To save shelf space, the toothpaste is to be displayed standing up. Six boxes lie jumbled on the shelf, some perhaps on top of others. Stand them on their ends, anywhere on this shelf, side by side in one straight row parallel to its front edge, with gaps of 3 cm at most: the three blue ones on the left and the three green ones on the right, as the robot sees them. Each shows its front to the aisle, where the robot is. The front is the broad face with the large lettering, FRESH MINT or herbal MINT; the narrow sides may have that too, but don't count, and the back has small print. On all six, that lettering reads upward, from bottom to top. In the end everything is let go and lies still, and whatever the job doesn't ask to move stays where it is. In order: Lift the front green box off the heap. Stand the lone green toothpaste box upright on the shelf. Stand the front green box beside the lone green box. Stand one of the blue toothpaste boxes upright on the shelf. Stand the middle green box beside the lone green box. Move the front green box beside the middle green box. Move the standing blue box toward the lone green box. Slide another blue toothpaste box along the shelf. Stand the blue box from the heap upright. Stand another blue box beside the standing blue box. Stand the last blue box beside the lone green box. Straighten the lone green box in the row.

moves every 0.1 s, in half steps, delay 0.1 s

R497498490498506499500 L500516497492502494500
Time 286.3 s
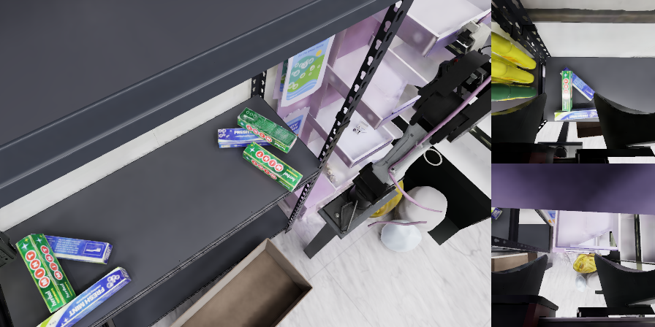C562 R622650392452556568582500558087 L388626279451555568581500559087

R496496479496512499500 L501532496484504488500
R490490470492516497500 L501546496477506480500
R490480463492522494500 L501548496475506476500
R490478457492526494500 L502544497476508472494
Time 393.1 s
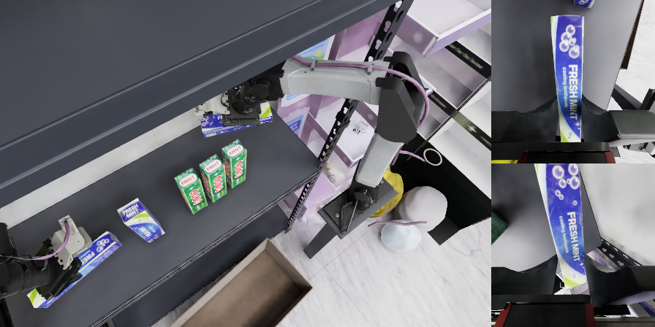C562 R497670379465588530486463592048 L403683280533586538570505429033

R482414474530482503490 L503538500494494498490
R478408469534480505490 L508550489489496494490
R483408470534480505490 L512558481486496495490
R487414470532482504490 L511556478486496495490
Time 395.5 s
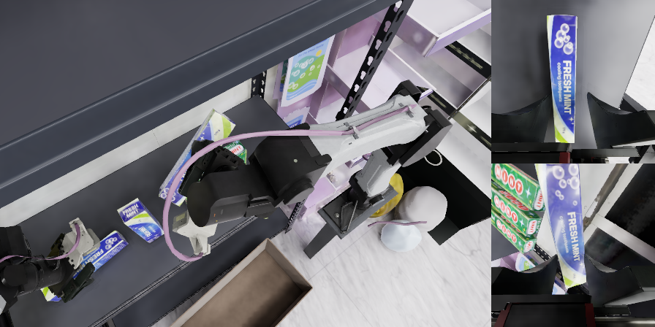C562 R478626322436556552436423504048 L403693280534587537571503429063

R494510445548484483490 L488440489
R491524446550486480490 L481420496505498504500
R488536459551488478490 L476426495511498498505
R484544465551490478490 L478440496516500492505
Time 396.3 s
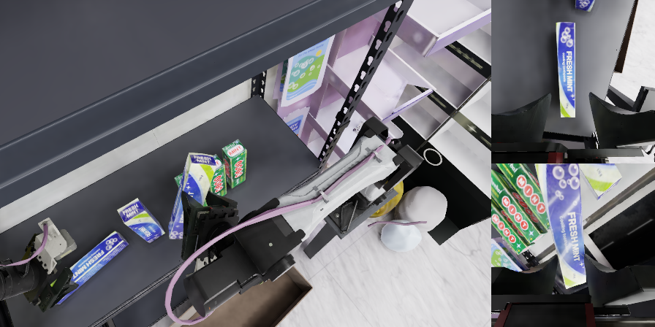C562 R474638304436550559425442468048 L400678277539581543572502431074

R488560486544494481490 L506510495510504487500
R487564488546494482490 L510512493503504492500
R489554492544494485490 L506514492
R488560493545492484490 L503516490
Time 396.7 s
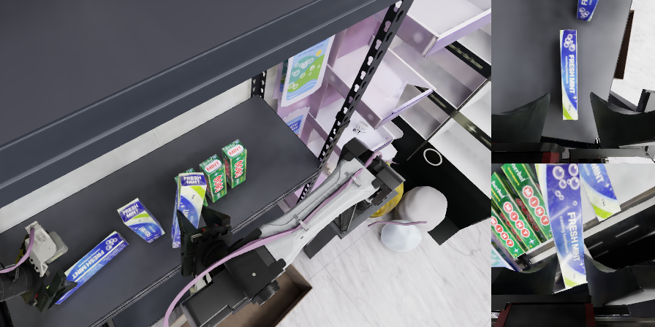C562 R471649299438547563422456456048 L401677278543577547571503430074

R489556494544492485490 L501516488
R492550497542492484490 L501516488
R497540500538494486490 L501516488
R498532506536496489490 L501518488
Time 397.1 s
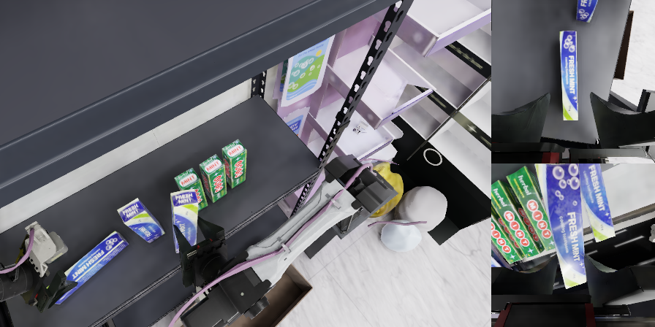C562 R468658296438543566421467448048 L401677278544577547571503429074

R497526510532496491490 L501518488
R496526512530496493490 L502518487
R499524514529496492490 L502518487
R501520516529498492490 L502518487
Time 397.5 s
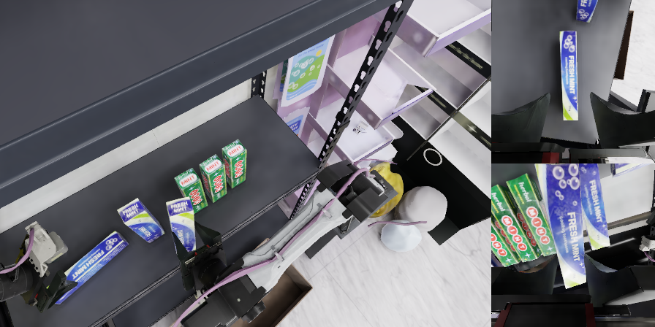C562 R466662295437541566423472443048 L401677278544577547571503429074

R502520517529498492490 L502518487
R501520518528500493490 L501518488
R503520520528500493490 L500512490
R504516521525500494490 L499508494
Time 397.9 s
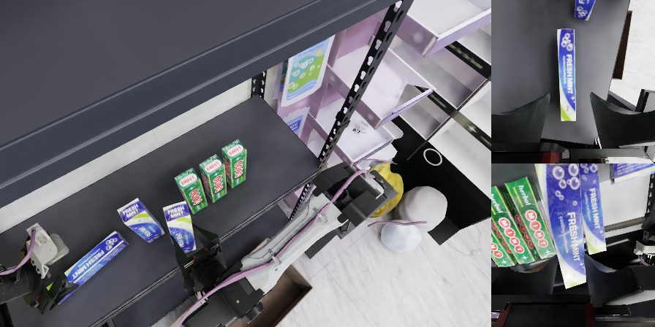C562 R465665295436539566423476440048 L401678277544577546571502430074

R507510520522502494490 L498506496
R509506522521504496490 L498506496
R509504522518504499490 L498506496
R507500520517504500490 L501506496
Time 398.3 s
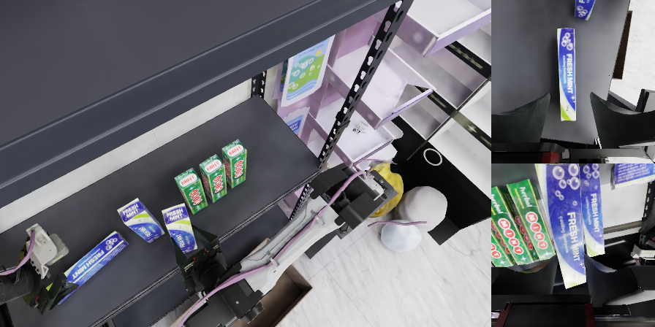C562 R465667295437539567423480439048 L401678277544577546571502430074

R507498520517504500490 L501506496
R507498520517504500490 L501506496
R507498520517504500490 L500506497
R507498520517504500490 L500506497
R507498520516504499490 L500506497
R507500520516504499490 L500506497
R508502516514502501490 L500506497
